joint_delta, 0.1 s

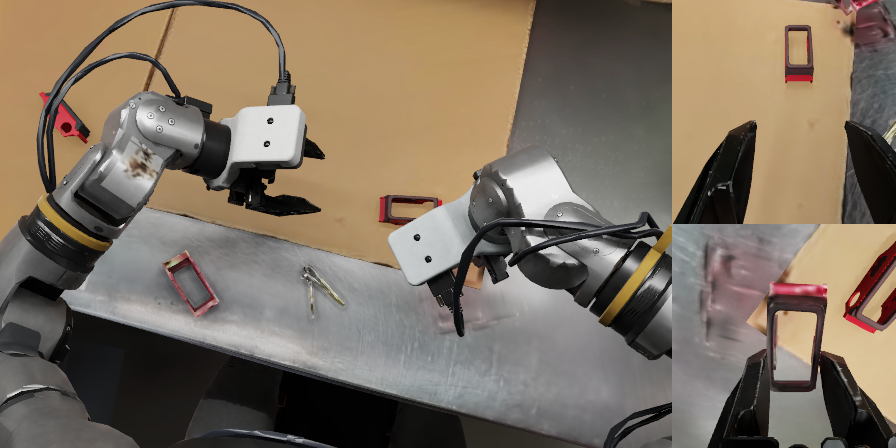R joints -75 -51 76 -9 -1 24 77, 265 -99 66, -2 -1 -100, 81 59 -2, 28. L joints -36 48 -24 -4 -17 33 -68, 289 67 82, 11 -76 -64, -99 -15 1, 49. Camera 103 4 721, 23 5 -97, 21 -98 0

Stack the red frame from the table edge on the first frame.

R480548503533521584495488 L501509508503495495492501
